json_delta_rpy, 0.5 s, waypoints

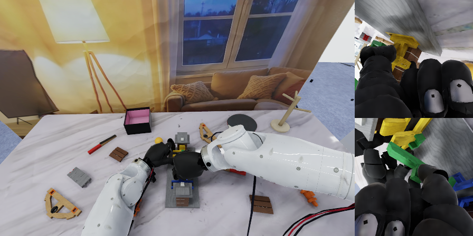R 453 -20 94, 50 5 -87, -1 -100 -7, 9, tips -49 -120 187, -39 -136 193, -50 -116 104, -25 -109 113, -14 -106 107. L 531 14 53, 21 -83 -51, 98 18 12, 27, tips -21 118 209, -8 142 206, -23 116 122, -2 109 119, 11 106 112. Camera 164 -9 619, 72 1 -69, 0 -100 -2

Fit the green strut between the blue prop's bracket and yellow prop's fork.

{"right": {"position": {"x": -1.3, "y": 0.6, "z": -7.7}, "rotation": {"roll": 0.4, "pitch": 11.8, "yaw": 0.1}, "grip": 0.00, "thumb": {"thumb_x": -0.9, "thumb_y": 0.0, "thumb_z": 0.2}, "index": {"index_x": -0.4, "index_y": -0.8, "index_z": 0.6}}, "left": {"position": {"x": 0.1, "y": -0.2, "z": 0.1}, "rotation": {"roll": -0.1, "pitch": 0.0, "yaw": 0.0}, "grip": 0.00, "thumb": {"thumb_x": -0.6, "thumb_y": 0.7, "thumb_z": -0.2}, "index": {"index_x": -0.6, "index_y": 1.6, "index_z": 1.0}, "little": {"little_x": 0.0, "little_y": 0.0, "little_z": -0.1}}}
